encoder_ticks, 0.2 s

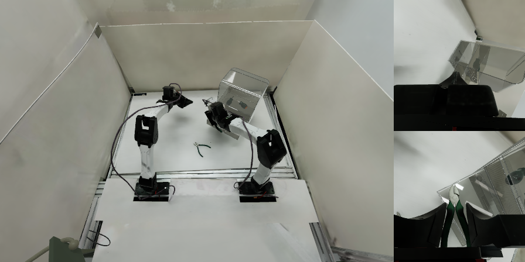R joints 34 100 74 -13 14 -6, 416 -77 143, 76 21 -62, 44 -86 25, 42. L joints -12 128 100 -6 31 -66, 555 82 150, 61 -63 -47, 25 -41 88, 0. Camera -182 20 954, 52 2 -85, 0 -100 -2
2434,3190,2885,1895,2212,1976,42,1917,3502,3191,1975,2396,1298,0

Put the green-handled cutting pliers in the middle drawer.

2345,3134,2838,1977,1984,1782,0,1917,3502,3191,1975,2396,1298,0
